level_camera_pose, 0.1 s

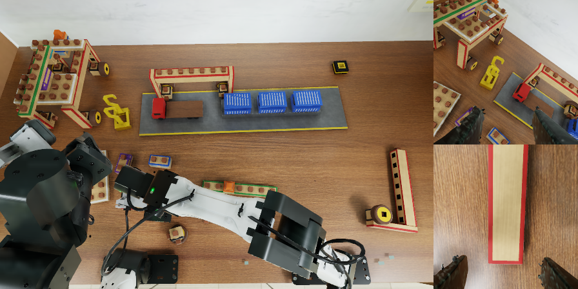R -172 735 106, -27 96 2, 6 0 100, 54. L -250 428 166, -29 48 83, 81 -33 48, 38. Camera 785, -1 93 36, 100 1 0
R457684276473596502506500600054 L438607292471548583581467548038

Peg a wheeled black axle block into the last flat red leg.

R458689277475597502506500600054 L438607292471549582581467548038
